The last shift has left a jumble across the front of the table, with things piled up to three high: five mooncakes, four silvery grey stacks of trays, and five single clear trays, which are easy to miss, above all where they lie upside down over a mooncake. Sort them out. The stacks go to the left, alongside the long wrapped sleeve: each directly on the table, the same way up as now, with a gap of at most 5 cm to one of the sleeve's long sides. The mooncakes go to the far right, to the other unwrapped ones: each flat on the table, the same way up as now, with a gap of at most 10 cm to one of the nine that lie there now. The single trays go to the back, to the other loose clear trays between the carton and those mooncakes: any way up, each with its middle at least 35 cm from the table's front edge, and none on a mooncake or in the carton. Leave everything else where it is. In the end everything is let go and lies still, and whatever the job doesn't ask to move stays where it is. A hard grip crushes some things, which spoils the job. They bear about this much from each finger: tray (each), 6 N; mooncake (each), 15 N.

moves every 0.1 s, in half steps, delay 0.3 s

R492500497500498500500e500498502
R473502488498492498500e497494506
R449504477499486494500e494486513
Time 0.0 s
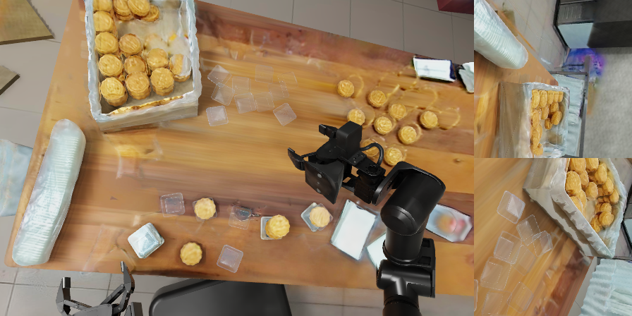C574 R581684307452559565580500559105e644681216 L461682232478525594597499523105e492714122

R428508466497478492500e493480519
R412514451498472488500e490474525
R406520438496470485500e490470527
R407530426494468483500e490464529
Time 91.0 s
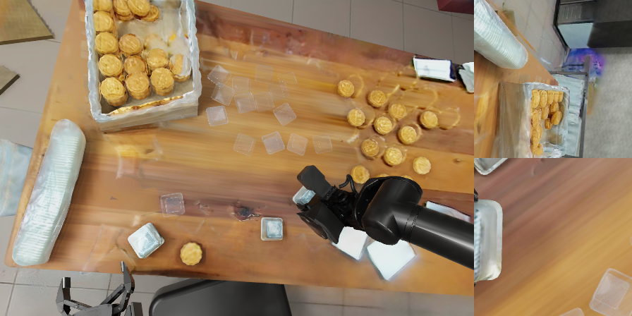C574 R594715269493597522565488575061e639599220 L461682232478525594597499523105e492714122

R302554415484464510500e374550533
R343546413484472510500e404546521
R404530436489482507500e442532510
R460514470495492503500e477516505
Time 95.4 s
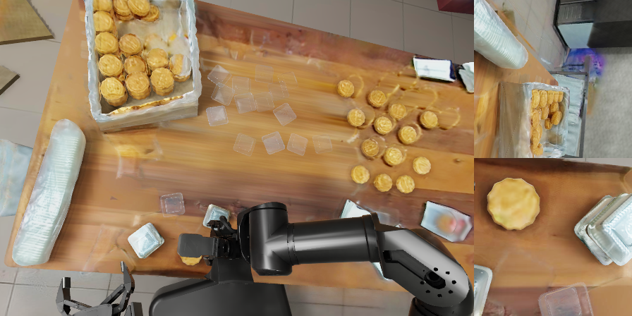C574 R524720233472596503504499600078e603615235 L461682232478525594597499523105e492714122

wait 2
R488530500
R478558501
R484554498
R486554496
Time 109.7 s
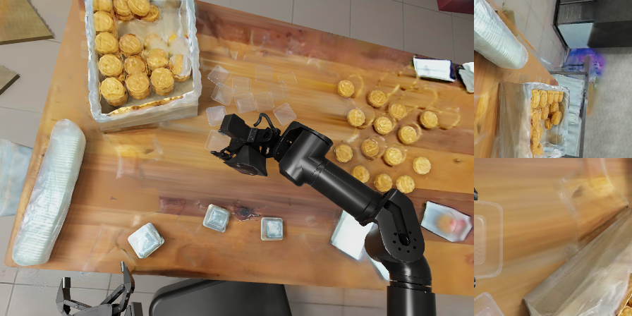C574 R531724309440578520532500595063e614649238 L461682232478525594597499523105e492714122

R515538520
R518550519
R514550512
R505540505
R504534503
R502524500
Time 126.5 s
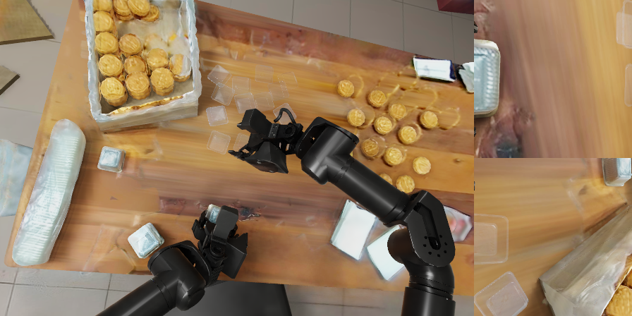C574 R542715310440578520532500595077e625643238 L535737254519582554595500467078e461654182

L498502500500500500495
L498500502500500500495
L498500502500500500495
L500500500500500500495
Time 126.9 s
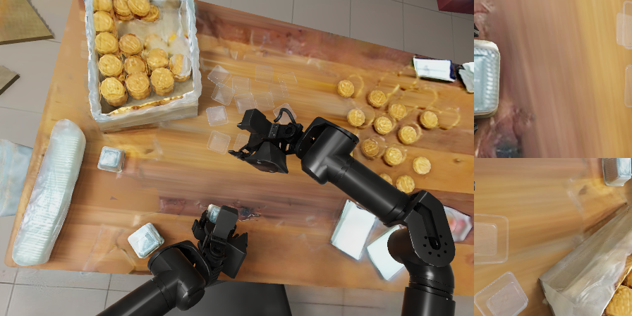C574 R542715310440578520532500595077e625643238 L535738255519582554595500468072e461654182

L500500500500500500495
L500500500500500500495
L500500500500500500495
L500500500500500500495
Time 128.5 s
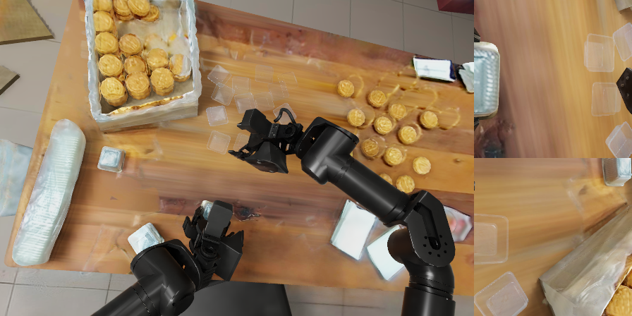C574 R542715310440578520532500595077e625643238 L528719257518582555595500468064e455643179

L493502505e498498500
L465510521500498500500e495494495
L425516544500494500500e489488492
L382520560500490502500e486482488
L349518567500486502500e482478483
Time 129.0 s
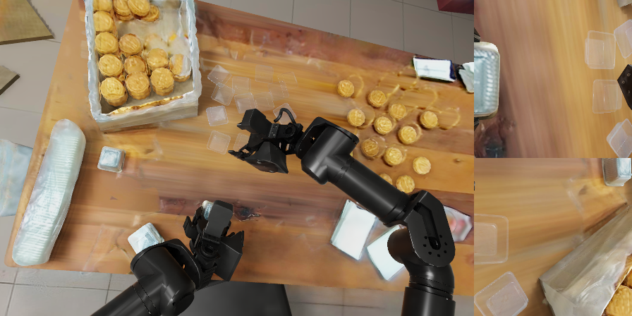C574 R542715310440578520532500595077e625643238 L528719257519582554594499467064e455643179

L325514564502486502500e480476481
L308504556501486504500e481476479
L304494543501486504500e481476479
L312484530502486502500e483478479
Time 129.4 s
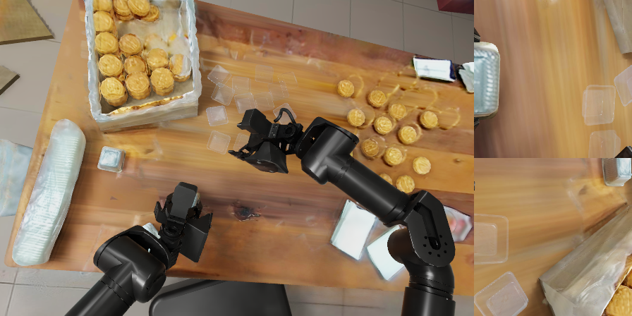C574 R542715310440578520532500595077e625643238 L505723268518582554596498472064e452639176

L334480515501488504500e484482482
L370480506501490504500e490486486
L421486503e495492493
L465494501e498496498
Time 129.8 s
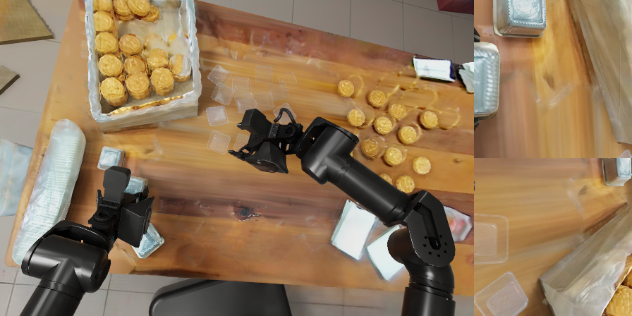C574 R542715310440578520532500595077e625643238 L469722275513582556598499480064e449635173

L490498501
hold
hold
hold
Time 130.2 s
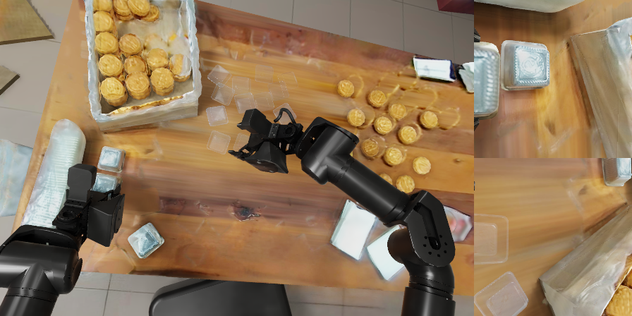C574 R542715310440578520532500595077e625643238 L455720276510582557599500483064e448633171

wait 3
L485524504
L471550508
L476546501
L480542499
L483546506
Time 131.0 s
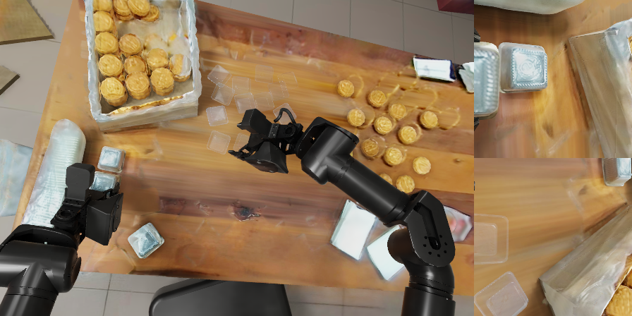C574 R542715310440578520532500595077e625643238 L453722277510581557598500483064e448635172

L486554500
L492546497
L498530500
L498522498
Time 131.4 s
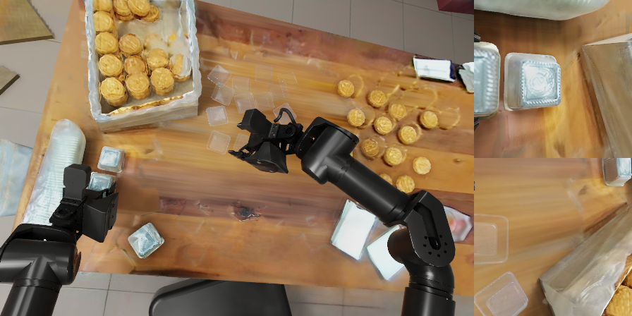C574 R542715310440578520532500595077e625643238 L449731278510581557599500483064e450641174

L500512498498500500514
L500506500498500500509
L500502500500500500506
hold
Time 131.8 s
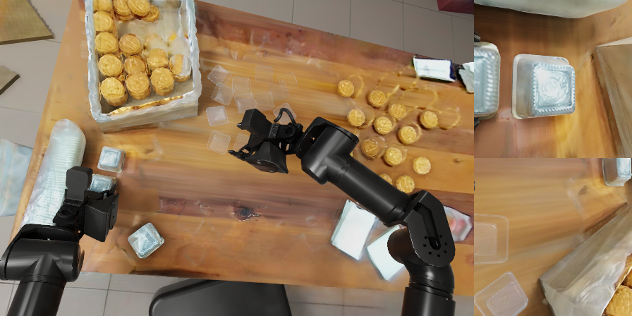C574 R542715310440578520532500595077e625643238 L449737277510582557599500483065e451644175

L500504498
L502504498
L501480490
L498458484
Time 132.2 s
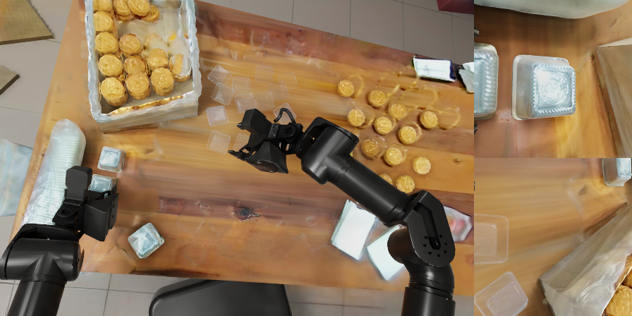C574 R542715310440578520532500595077e625643238 L449737278510582557599500483073e451644175

L497432477
L500420474
L500416472502502500509
L502418474502502500509
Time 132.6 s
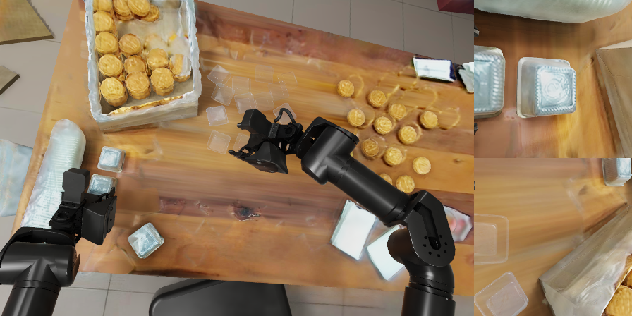C574 R542715310440578520532500595077e625643238 L448732275509582556599500484073e448640172

L502452484500500498507
L505480497
hold
hold
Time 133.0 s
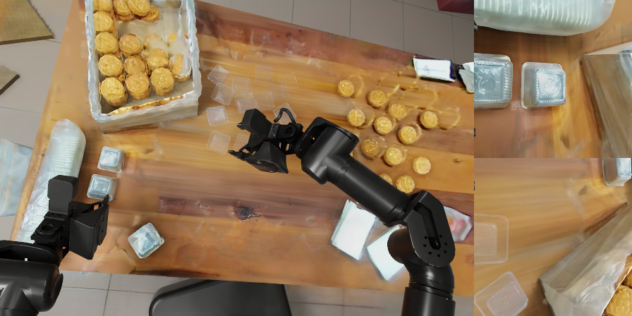C574 R542715310440578520532500595077e625643238 L447717269509582557599500483080e443631164

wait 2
L515500494498506502500e500498500
L554502475491520505500e502490500
L600500450485538508500e502480498
L630492425480552513500e503472496
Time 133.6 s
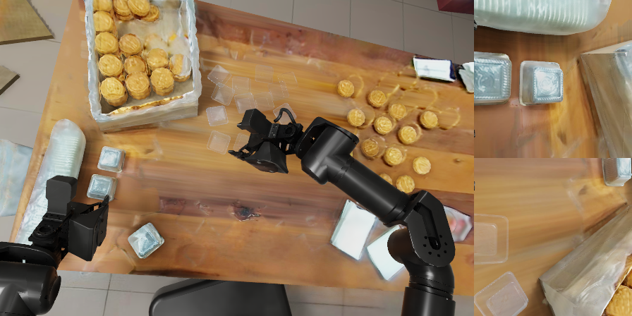C574 R542715310440578520532500595077e625643238 L448716268510582556599500483082e442630164

L633486406479560519500e505468495
L618480397481562523500e505466495
L591476400484560528500e505468493
L563472414490552529500e505472493
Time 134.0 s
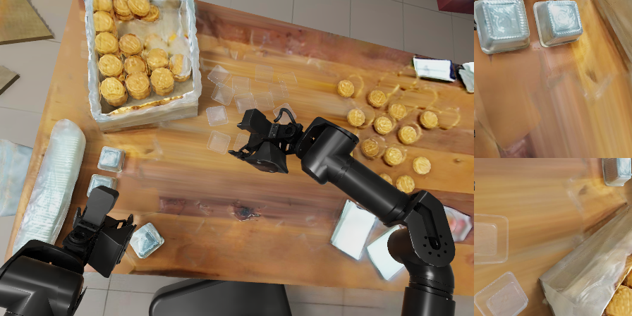C574 R542715310440578520532500595077e625643238 L467716256516589542590504456082e443626163

L540474433494540525500e503476494
L522484461498524516500e503486496
L508492485499510506500e500494498
hold
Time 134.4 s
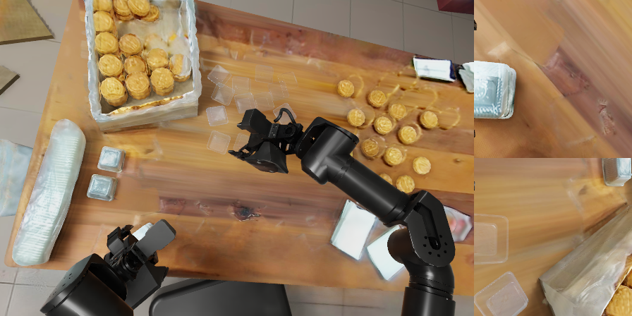C574 R542715310440578520532500595077e625643238 L482712237511596526564513425082e443620162

hold
hold
hold
L495530503500496500500
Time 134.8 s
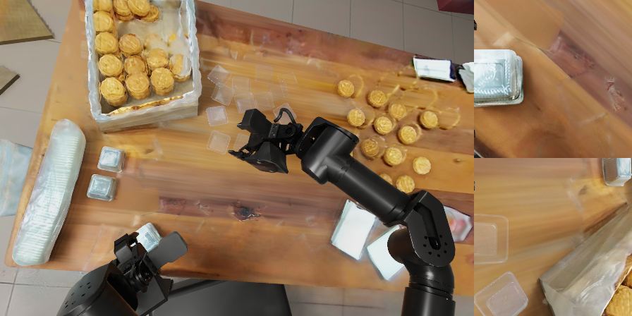C574 R542715310440578520532500595077e625643238 L484710234508597525558516420082e444619161

L491560507500492500500
L494556501498492500500
L497552504
L500560514
L499562510498498500495
L501550508498498500495
